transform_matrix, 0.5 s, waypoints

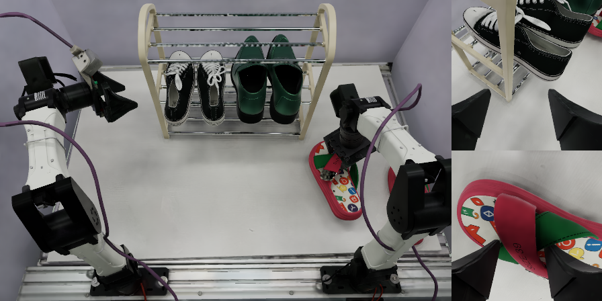R 318 -281 105, 13 -29 -95, -90 -44 1, 56. L 401 296 298, 54 -81 -22, -81 -57 11, 70. Camera -144 44 952, 50 0 -87, -1 -100 -1
right matrix: 0.417 -0.899 0.132 0.318 -0.850 -0.438 -0.293 -0.281 0.321 0.010 -0.947 0.105; gripper: 0.056
left matrix: 0.213 -0.815 0.539 0.401 -0.122 -0.570 -0.813 0.296 0.969 0.108 -0.220 0.298; gripper: 0.070

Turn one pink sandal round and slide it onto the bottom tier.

right matrix: 0.634 -0.674 0.378 0.213 -0.668 -0.724 -0.169 -0.200 0.388 -0.145 -0.910 0.164; gripper: 0.015
left matrix: 0.635 -0.739 0.226 0.279 -0.231 -0.460 -0.857 0.210 0.737 0.492 -0.463 0.262
